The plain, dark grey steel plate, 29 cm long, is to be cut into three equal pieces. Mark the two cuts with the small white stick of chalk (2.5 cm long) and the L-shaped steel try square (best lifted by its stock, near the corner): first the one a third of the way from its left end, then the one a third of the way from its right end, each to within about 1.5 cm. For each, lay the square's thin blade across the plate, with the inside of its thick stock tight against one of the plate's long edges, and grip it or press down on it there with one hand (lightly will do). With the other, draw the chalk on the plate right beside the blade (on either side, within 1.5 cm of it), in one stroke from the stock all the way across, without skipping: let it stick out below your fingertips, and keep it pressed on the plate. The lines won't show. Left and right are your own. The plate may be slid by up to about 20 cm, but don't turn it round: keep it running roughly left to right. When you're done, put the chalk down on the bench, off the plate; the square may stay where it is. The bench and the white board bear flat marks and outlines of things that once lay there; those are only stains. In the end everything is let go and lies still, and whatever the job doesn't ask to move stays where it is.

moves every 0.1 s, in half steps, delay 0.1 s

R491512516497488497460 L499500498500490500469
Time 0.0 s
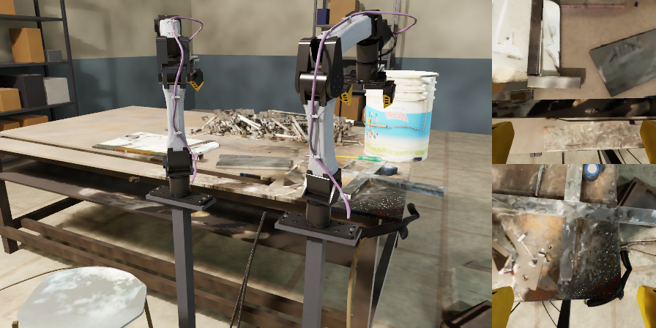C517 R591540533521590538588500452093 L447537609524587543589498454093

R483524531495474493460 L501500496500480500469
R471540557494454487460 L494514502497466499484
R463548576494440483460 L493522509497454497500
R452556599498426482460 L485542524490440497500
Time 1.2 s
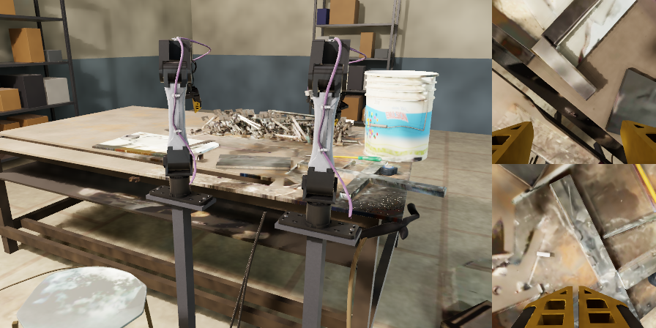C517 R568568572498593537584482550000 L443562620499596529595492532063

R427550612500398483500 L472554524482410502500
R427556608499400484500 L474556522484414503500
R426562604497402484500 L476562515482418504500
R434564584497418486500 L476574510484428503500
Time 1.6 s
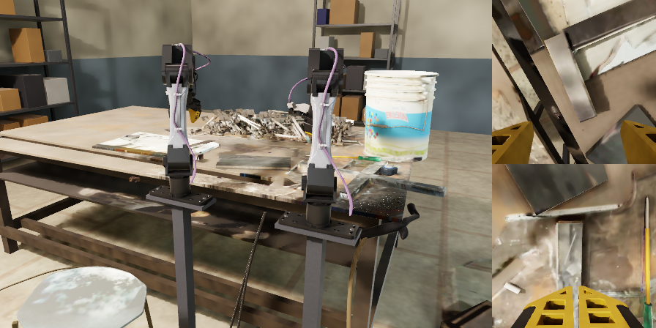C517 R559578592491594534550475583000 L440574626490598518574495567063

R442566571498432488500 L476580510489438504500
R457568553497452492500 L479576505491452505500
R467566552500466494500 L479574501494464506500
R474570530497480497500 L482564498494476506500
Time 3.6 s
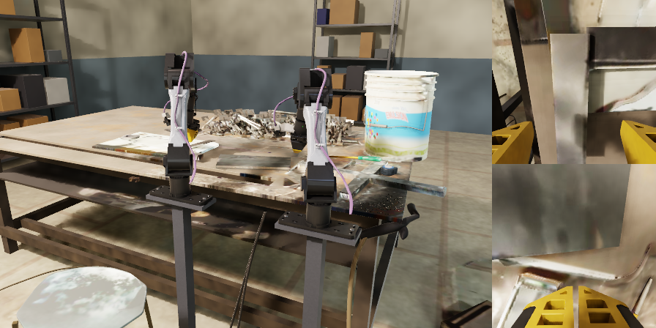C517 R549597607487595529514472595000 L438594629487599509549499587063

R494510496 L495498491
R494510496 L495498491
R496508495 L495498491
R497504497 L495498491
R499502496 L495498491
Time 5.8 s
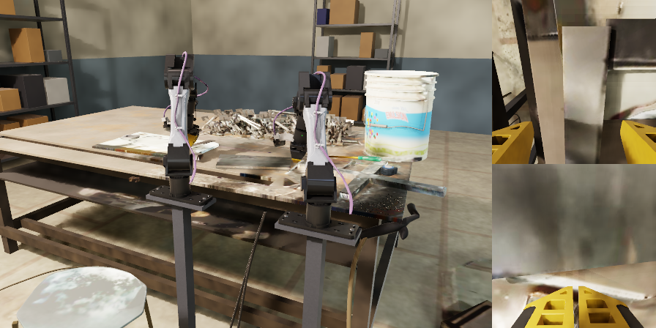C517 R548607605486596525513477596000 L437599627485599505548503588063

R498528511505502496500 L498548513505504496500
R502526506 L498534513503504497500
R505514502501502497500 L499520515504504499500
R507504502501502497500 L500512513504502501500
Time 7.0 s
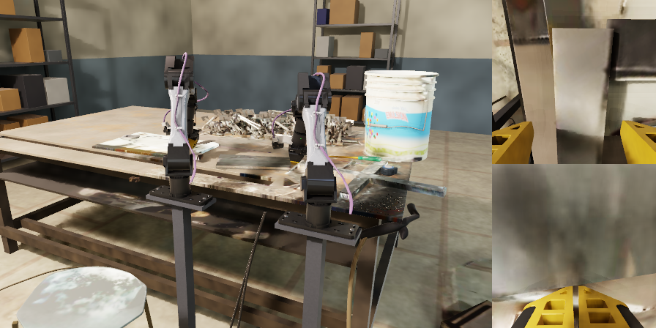C517 R547609607485595527512474596000 L437603628485599508548500588063

R505504502 L499512498
R504504501 L501512496
R504504501 L501512496
R504504501 L501512496
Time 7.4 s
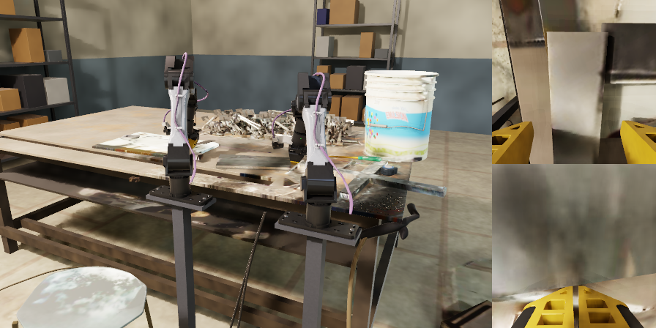C517 R547609607485595528512474596000 L437604629485598509548499588063

R504502501 L501510496
R504502501 L501510496
R504502501 L501510496
R504502501 L501510496
R504502501 L501510496
R503502501 L501510496
R503502501 L501506496
hold
R504502499
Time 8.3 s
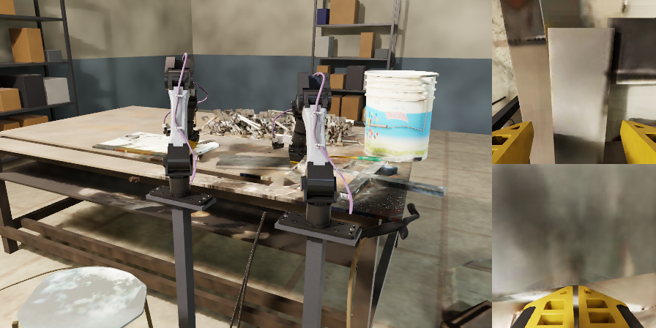C517 R547609607485595528512474596000 L437605628485599508548500588063

R504504499
R488498496 L500500500500500500460
R472492493499500503500 L500500500500500500460
R454490484498502505500 L500500500500500500460
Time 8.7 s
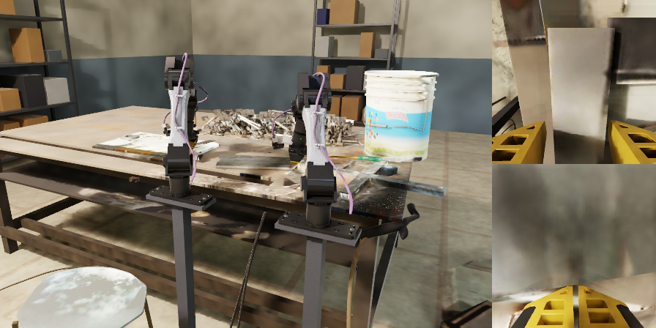C517 R547609608486595528513473596000 L437605628485599508548500588038

R439486477497502510500 L500500500500500500467
R424486469498504511500 L500500500500500500467
R412486465496504514500 L500500500500500500467
R400484461494504515500
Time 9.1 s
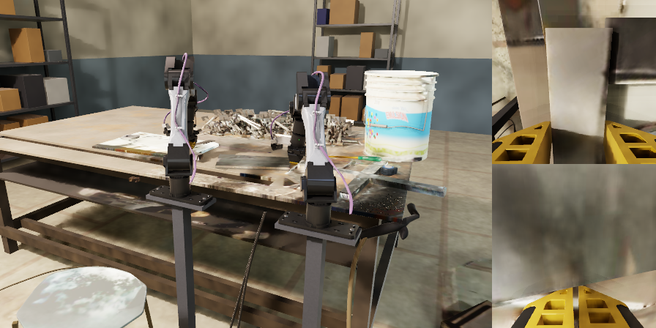C517 R546609607490595530517472594000 L437605628485599508548500587034

R393482461495506517500
R396482462498506518500 L498454513512500498490
R398482463498504520500 L497406528524500496490
R416480472498502518500 L514382527532500495490
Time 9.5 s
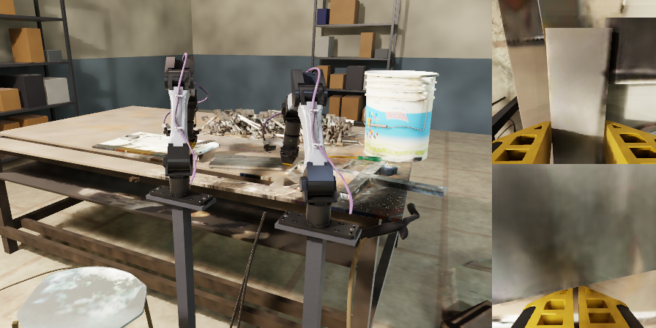C517 R540610603493595530522472593000 L437605628485599508548500587034

R429480478500500517500 L530356526540498493490
R460466488500500513500 L558356509539496495490
R486450496503500508500 L583368495535494498490
R490424491503498508500 L622396479529492498490
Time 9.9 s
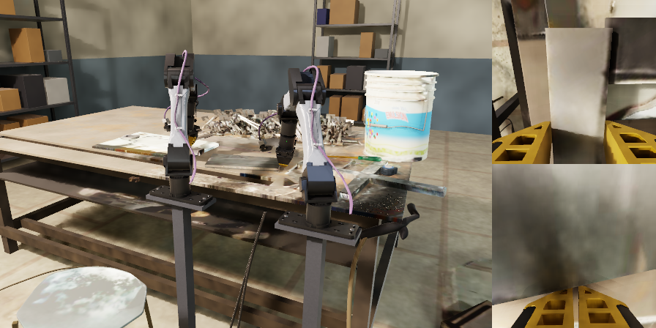C517 R537610602494595530525472593000 L440597628486598513548496587034

R494398489505498509500 L642424463522490497490
R497370480508498510500 L646440456518486496490
R499342473511500513500 L637438456520482495490
R511344445508506518540 L634436466521478495490
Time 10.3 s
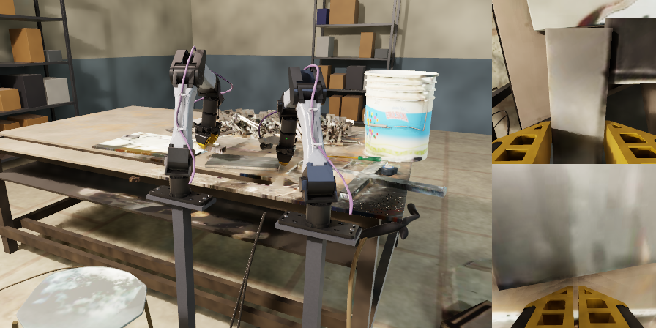C517 R537605599493596527525475594000 L465595620487598513552496585034

R527364421503512522540 L635438474521476495490
R549392390501520527540 L633438469521476495490
R560420367496524531523 L632440460520476495490
R560430356496522531516 L618448463516476497490
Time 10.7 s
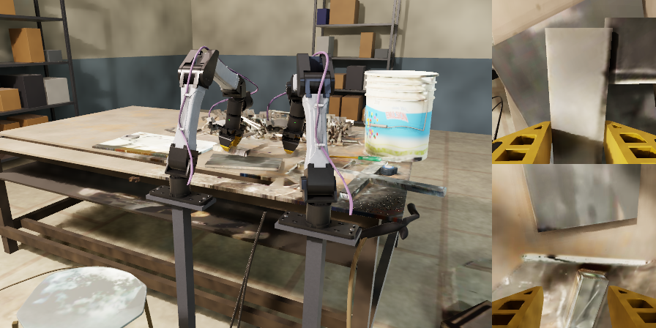C517 R544590588489595530533475591051 L488595611487598514550495586034

R557428359499520532505 L606458465512476498490
R551426361503520533500 L577484484507478495490
R548428363504518535500 L557504499504480492490
R543432362502518535500 L520516508499484496490
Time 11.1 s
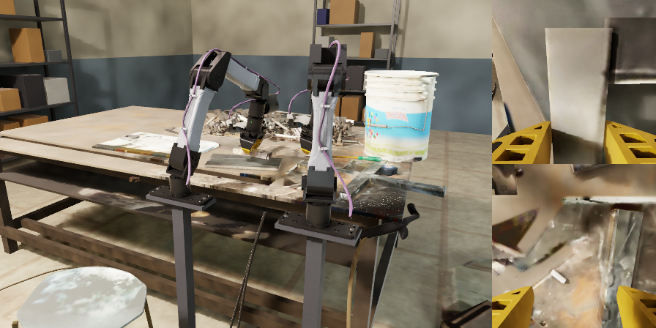C517 R557583567482594530551483584061 L506596603486598513548496588034

R539434362502516535500 L500518513497486499490
R534438361502514535500 L501508515501490496490
R528440361502512535500 L503502514502492495490
R519436379505508532500 L501504502499494496490
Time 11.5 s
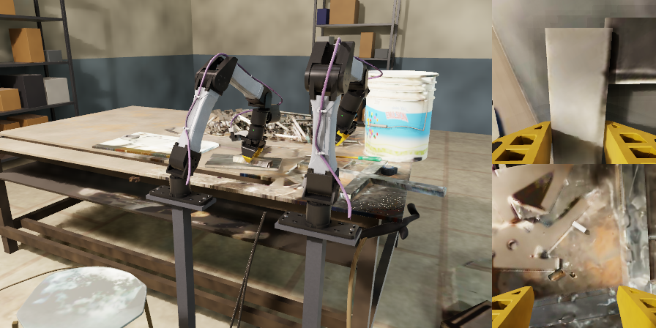C517 R571576548476591533566490574061 L505604602482598507545502589034

R511434399507506527500 L498514488493494498490
R497444425507500525500 L496512489492494501490
R490450446506498523500 L494508489494496500490
R479458469508494518500 L497506491496494501490
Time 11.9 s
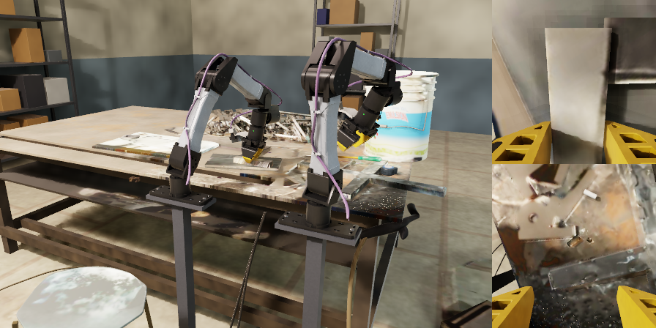C517 R579572533470589535573499568061 L506604602484598506545502589034

R473466484507494514500 L499506492498494501490
R475478494506494511500 L499506492498494501490
R482488498503496508500 L497506492498494501490
R482488498503498508500 L497506492498494501490
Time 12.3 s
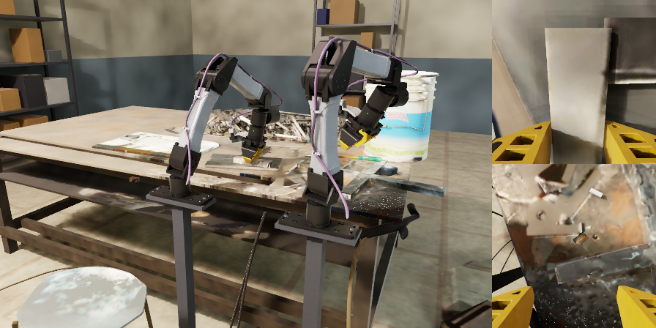C517 R579571530467588534572500569061 L506604602484598506545502589034

R482486498505498507500 L497506492498494501490
R482484498504498505500 L497506492498494501490
R482484498504498505500 L497506492498494501490
R482484498504498505500 L497506492498494501490
R482484498504498505500 L497506492498494501490
R484484497504498505500 L495506493498494501490
R484484497504498505500 L495506493498494501490
R484484497504498505500 L495506493498494501490
R484484497504498505500 L497506492498494501490
R484484497504498505500 L497506492498494501490
R484484497504500505500 L497506492498494501490
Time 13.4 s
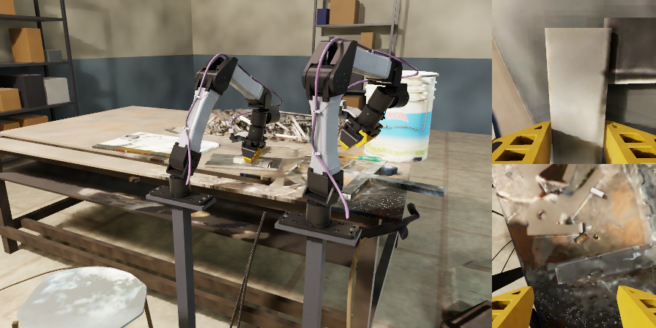C517 R579572530466588534572501569061 L506604602484598506545502590034

R484484497504500505500 L495506493498494501490
R484484497504500505500 L495506493498494501490
R484484497504500505500 L499502496498496501526
R484484497504500505500 L503500501500500500526
R484484497504500505500 L501500502500500500523
R487486498
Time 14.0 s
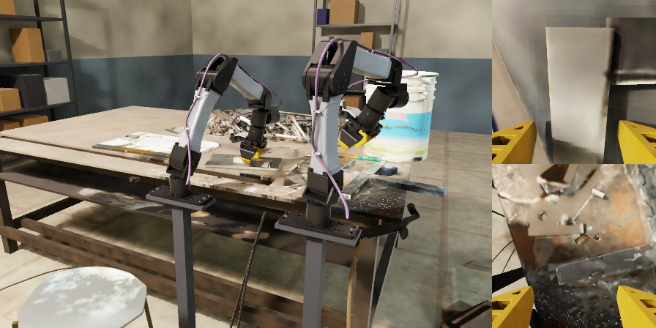C517 R579571530465588534572502569061 L506605602484598506544502590058

R489486500 L500456500
R494490500 L499416498502502499500
R497492499 L502382493502508499500
R500494500 L504356488502516499500
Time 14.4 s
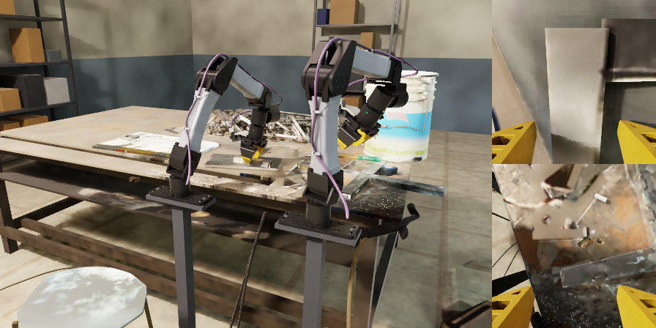C517 R578570530464587534572503569061 L506602603484598506544502590058

R498494501 L517358471503542501471
R498494501 L533368455503568503471
R500494500 L554408437501594502485
R500494500 L567444432500606500500
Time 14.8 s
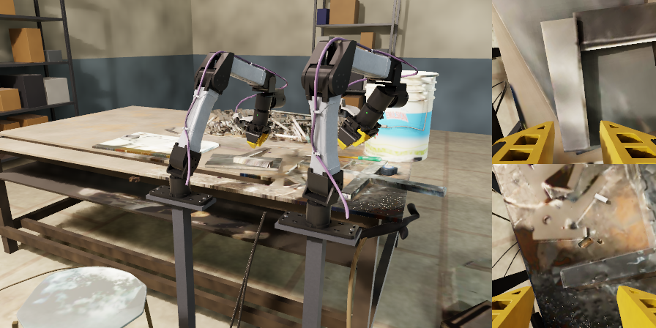C517 R577570530464587534572503569061 L512589600486598510560500580030

R500494500 L574460434499612496500
R498494501 L580466436498616494500
R500494500 L591470445499618492500
R498494501 L601474450499618490500
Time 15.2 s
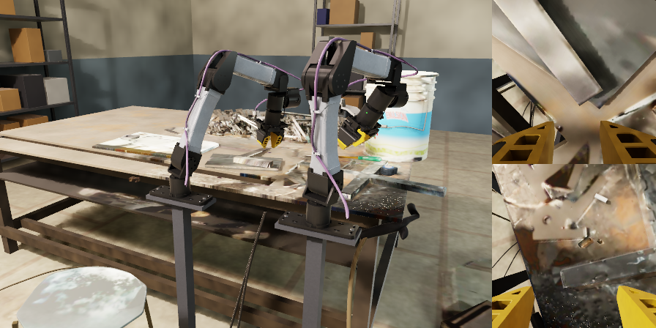C517 R577570530464587534572503569061 L524588589490599514592504538030

R500494500 L606474451499620490500
R500494500 L608474450500620487500
R500494500 L609476447498620488500
R498494501 L606480444499622490500
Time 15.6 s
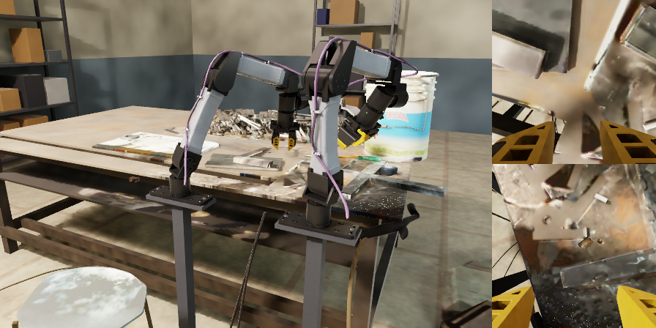C517 R577570530464587534572503569061 L537587580499599515598503483030

R498494501 L600480440495622493500
R500494500 L589482433492622496500
R500494500 L588488436490618497500
R500496500 L584498437489612500500
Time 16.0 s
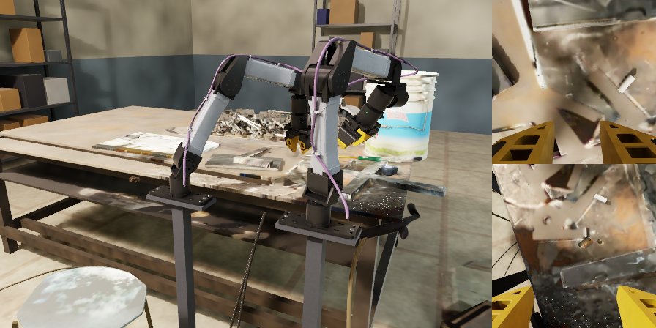C517 R577570530464587535572502569061 L550587571507599511574502433030

R500496500 L573520447484594508500
R500496500 L560538458482576515500
R500496500 L538542470481552517500
R501496502 L515538476483532519500
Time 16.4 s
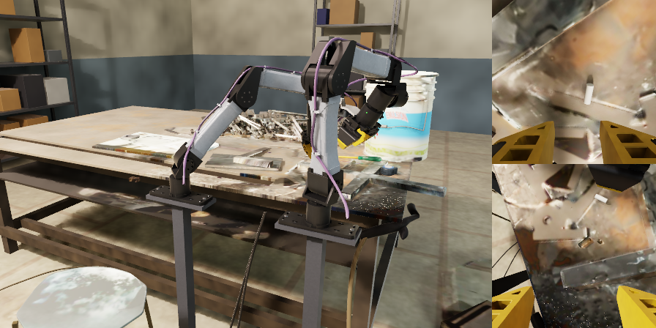C517 R577570530464587535572502569061 L562594566506600504540502408030

R501496502 L500510477486520513500
L497488478489514506500
L499476485493508498500
L502478493498502494500
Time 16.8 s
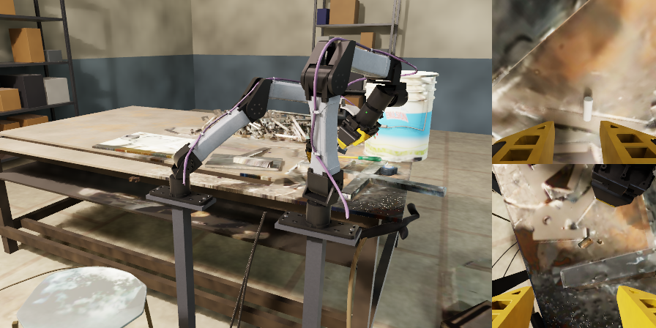C517 R577570530464587535572502569061 L563600566498600501533501405030

L504478494498502494500
L504478492498502494500
L508472493497502492500
L508472493497502492500
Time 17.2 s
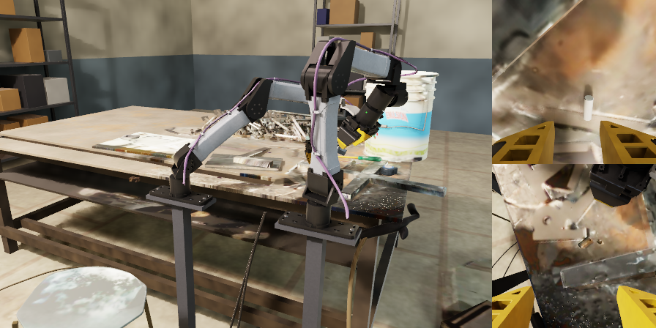C517 R577570530464587535572502569061 L562601565497600500532501405030

L508472493497502492500
L508472493497502492500
L508472493497502492500
L508472493497502492500
L507474495497502492500
L507474495498502494500
L505476496498502494500
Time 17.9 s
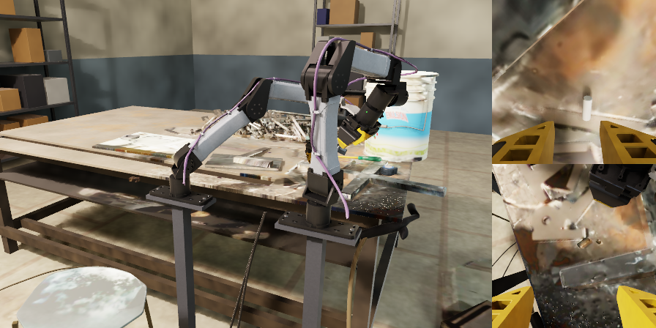C517 R577570530464587535572502569061 L563600565497600500532501405030

L503478497
L498484494
L499486496
L499486496
L499486496
L499486496
L499486496
L499486496
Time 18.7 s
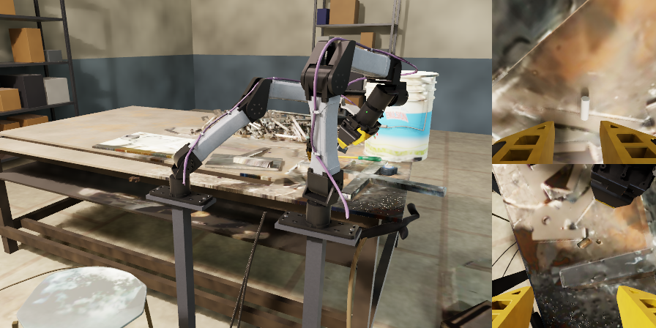C517 R577570530464587535572502569061 L563599565499600499532500405030

L497486497
L497486499
L497490499
L497498499
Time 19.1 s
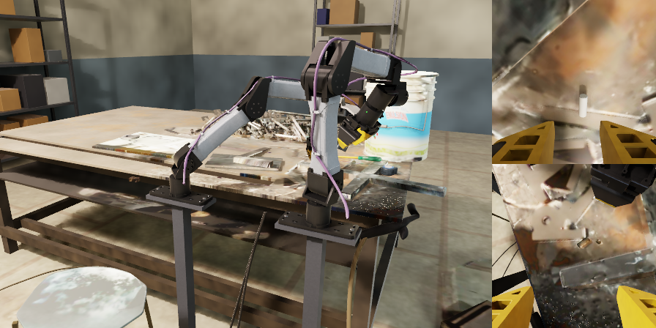C517 R577570530464587535572502569061 L564598565500600499532499405030

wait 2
L500506494502502499500
L503512490505502496500
L504528488
L512542492505502496500
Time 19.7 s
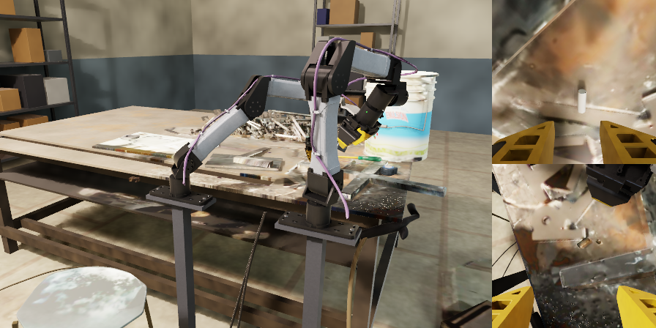C517 R577570530464587535572502569061 L562598564499600499531499405030

L516560499505500496500
L511574502503498501500
L508562506
L510546505
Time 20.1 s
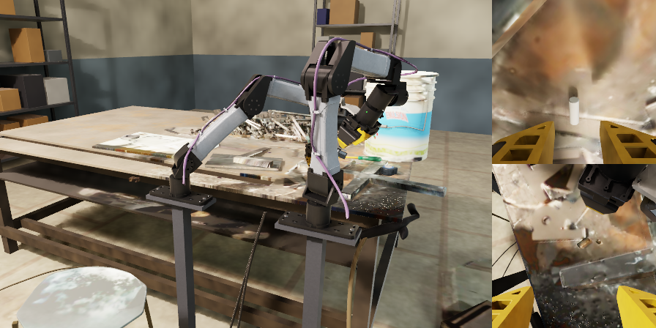C517 R577570530464587535572502569061 L562604562499600499530499405030

L508542506
L504542505501498502500
L504542505
L501542504
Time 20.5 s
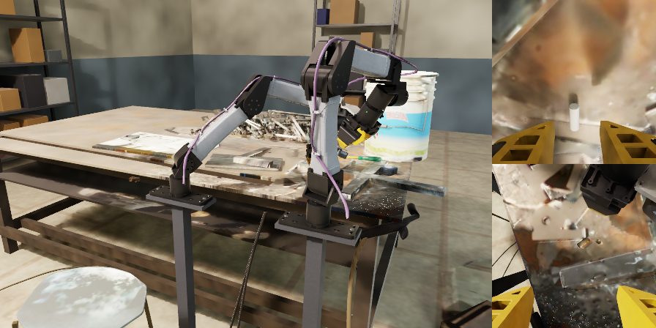C517 R577570530464587535572502569061 L563604562501600499530499405030

L501540504
L499540504
L499538503
L499538503
L499540503
L499538503
L499538503
L499538503
L499538503
L499538503
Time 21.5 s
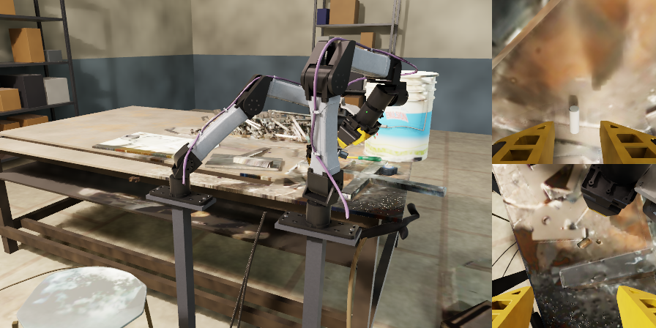C517 R577570530464587535572502569061 L564604562502600500530499405030

L499536503
L497536503
L497536503
L497536503499498504500
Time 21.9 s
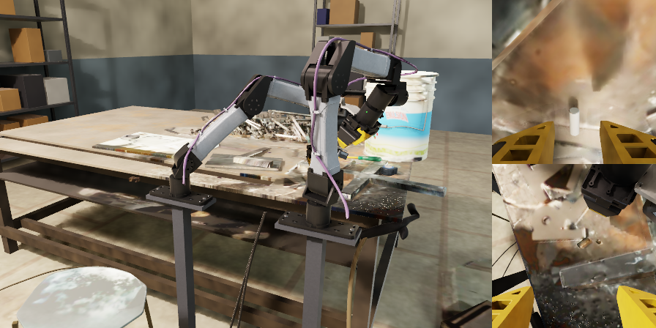C517 R577570530464587535572502569061 L564605562502600500530499405030

L497534503
L497532503
L499530503
L499530503
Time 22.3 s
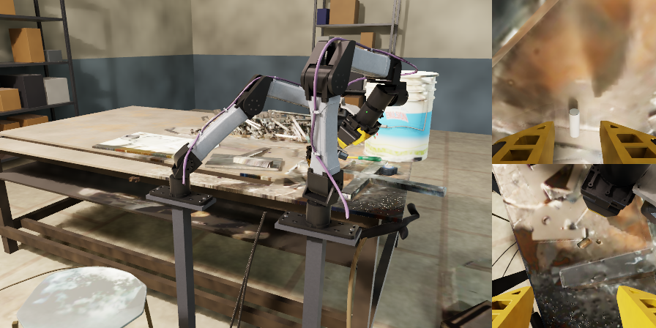C517 R577570530464587535572502569061 L564605562502600500530499405030

L499530503
L499530503
L499530503
L499530503
L497528503499498504500
L496526501500498506500
L496522501500498506500
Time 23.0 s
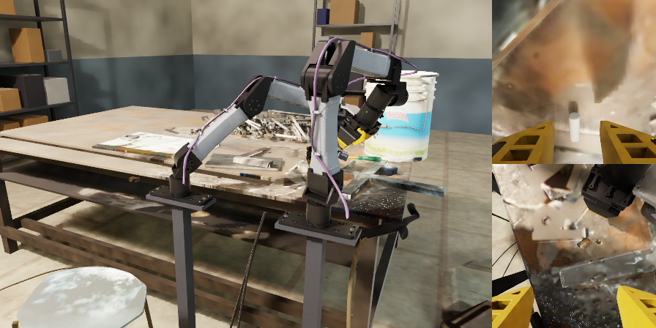C517 R577570530464587535572502569061 L564606563502600500530499405030

L496518501
L497512503
L499510503
L498508501
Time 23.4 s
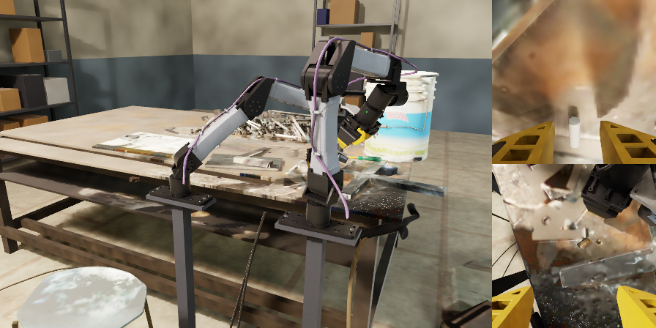C517 R577570530464587535572502569061 L564608562501600499530499405030

L498510501
L498510501
L499510503
L498508501
L498508501
L498510501
L498508501
L498510501
R497498497 L496516501499498504500
R492496494499500503500 L494524500498500505500
R492498496 L493526498498500507500
R494498496 L493528498498500507500
L493526498498500507500
L494522500500500506500
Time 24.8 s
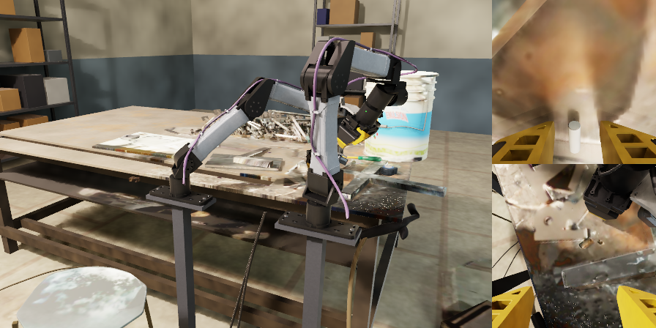C517 R577569529464587535572502569061 L563609562500600499530499405030

L494520500500500506470
L494520500500500506470
L493520498498500505488
L494520500498500505494
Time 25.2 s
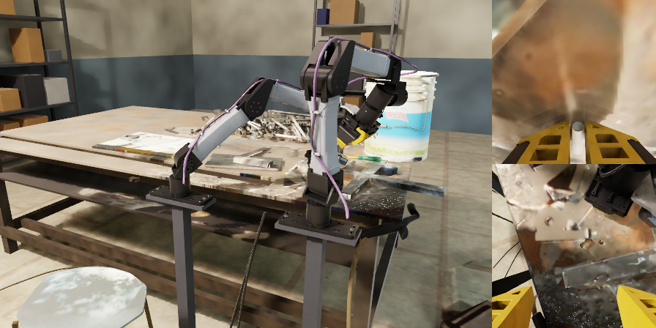C517 R577569529463586535572503569061 L563609562499600499530499405007

L494520500498500507494
L494520500500500506494
L495520498
L494520500
L494520500
L493520498
L494486500501500497494
L493452498502500489494
L483420500504498482494
L475388502509496476494
R479492518507498502500 L468364517515488463494
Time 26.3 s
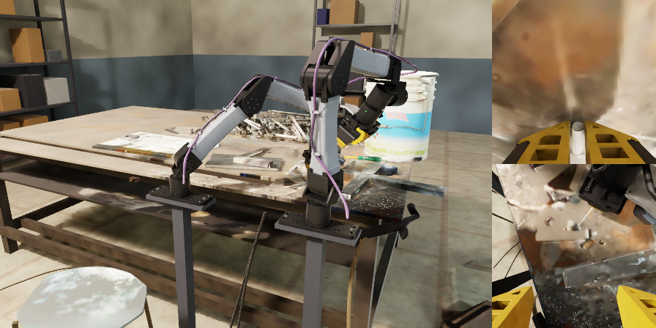C517 R576569529463586535572503569061 L560608561499600499530499405007

R457484534511498502500 L459358529522482454494
R433488557511494502500 L426386555527464448494
R422500574510494505500 L404414578529450443494
R414526593503494509500 L390438598533438442494
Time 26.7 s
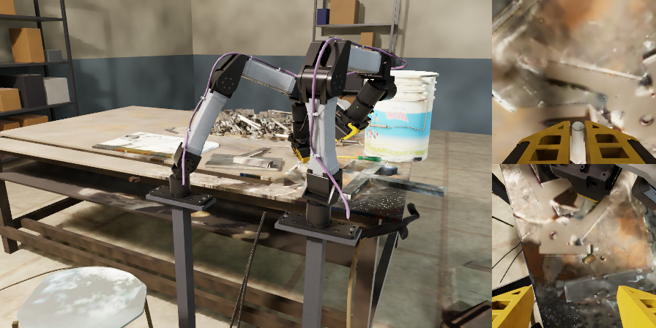C517 R568566534461585536568499574061 L547592562515599505538499407007

R413546609496496512500 L394442609538432438494
R416540624500498506500 L401438611541432435494
R423532639503502501500 L399436611543432434494
R420524642508502499500 L398432609540434433494
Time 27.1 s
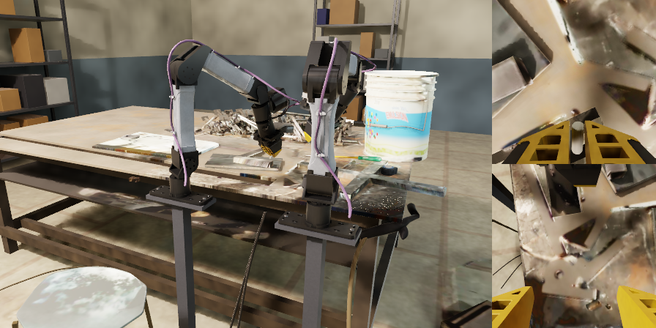C517 R551569547454583530559504581061 L523590574530592524565498424007

R416516648512502498500 L398430608540436431494
R414518648512502498500 L393430605541438435494
R411522647512502498500 L389428602542440437494
R410524648512502498500 L388426598542444439494
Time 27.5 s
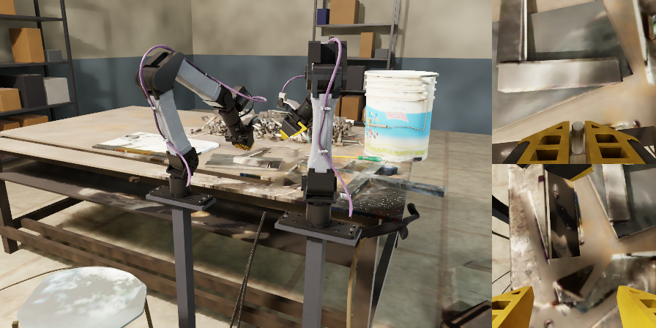C517 R533571564449582527553505585061 L501587588538578550587489452007

R405524647513500500500 L389426596544446443494
R404528645513500500500 L407438585540456450494
R405532641513498500500 L424450575536466458494
R421546627510500499500 L460472556529480469494
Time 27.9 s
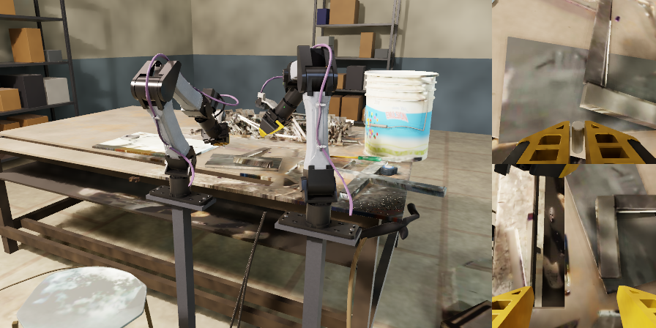C517 R516573582446580525547504588061 L480586600532564570594474480007

R436558613510502499500 L485490541524490477494
R460576597508504497500 L504488528520498485494
R472586590509506495500 L509472525519500487494
R483580578509506495500 L506460523520500491494
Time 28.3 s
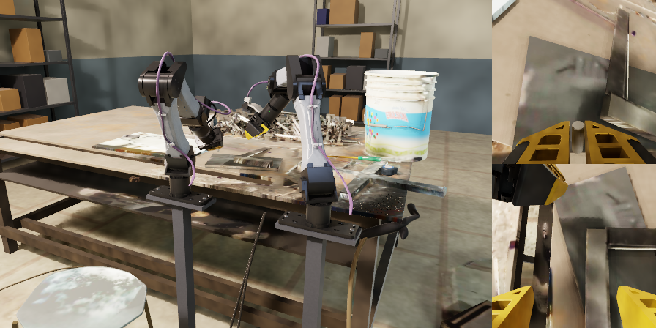C517 R505579594443579524544504590061 L475590603532560574593467486007

R488572570511506494500 L501464521515498495494
R492550556511506496500 L500470517513498495494
R496532548513506495500 L499470515511498496494
R500532536509506495500 L499470515511498496494
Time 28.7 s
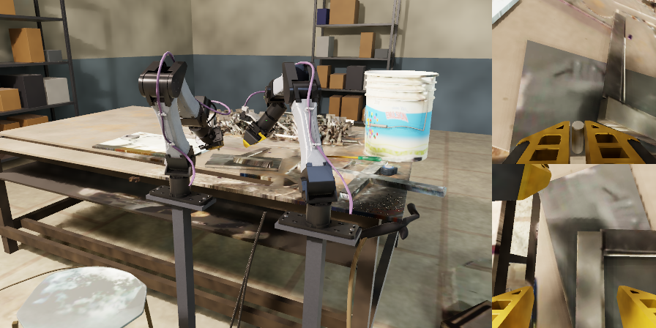C517 R503587599444579523544505590061 L476589603533558575593466485007

R505542526506504494500 L499470515511498496494
R505542526504504494500 L499470515511498496494
R505542526504504494500 L499470515511498496494
R504542524504504494500 L499472515511498496494
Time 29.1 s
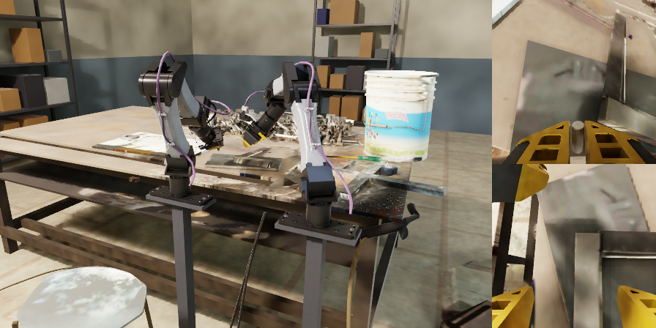C517 R503587599444579524544504590061 L475589604533558575593466486007

R504542524504504494500 L501472515511498496494
R505542526504506494500 L503472514511498496494
R504542524504506494500 L502474512509498497494
R504542524504504494500 L502476512510500499494
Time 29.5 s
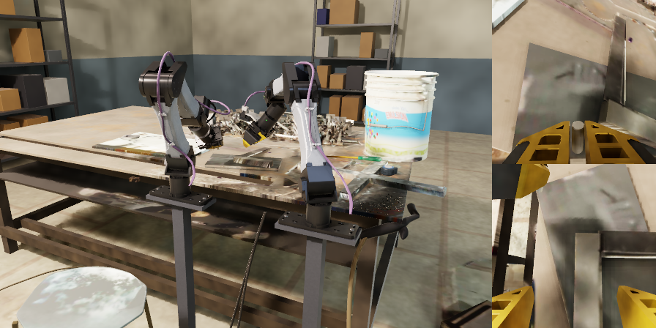C517 R503587599444579524544504590061 L475589604532557575593466486007

R506542523504504494500 L502476512510500499494
R506542523504504494500 L502476512510500499494
R506542523504504494500 L504476511510500499494
R506542523504506494500 L501478510510500499494
R506542523504506494500 L501478510510500499494
R506542523504504494500 L503478509510500499494
R505544521504504492500 L503478509508500499494
